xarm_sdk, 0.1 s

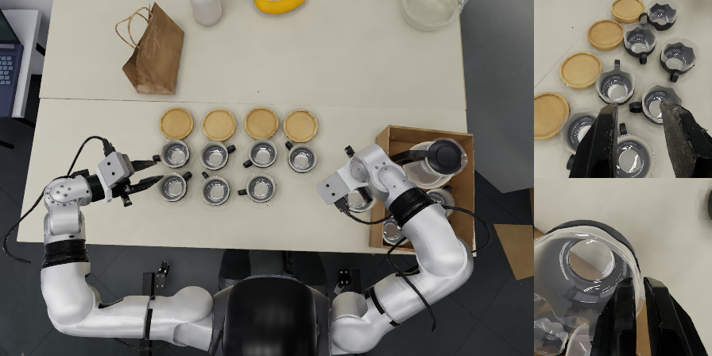R 274 -171 147, -4 -2 -100, 83 56 -4, 4. L 274 248 212, 41 -72 -56, -87 -49 1, 26. Camera 142 1 896, 18 2 -98, 3 -100 -1
right.set_servo_cartesian([274.1, -171.4, 147.4, -177.5, -0.5, 123.8])
right.set_gripper_position(42)
left.set_servo_cartesian([273.7, 248.0, 212.0, 179.4, -56.0, -60.0])
left.set_gripper_position(271)

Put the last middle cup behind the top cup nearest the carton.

right.set_servo_cartesian([283.1, -133.8, 134.8, -178.8, -0.8, 123.4])
right.set_gripper_position(0)
left.set_servo_cartesian([273.6, 247.9, 212.1, 179.4, -56.0, -60.0])
left.set_gripper_position(278)
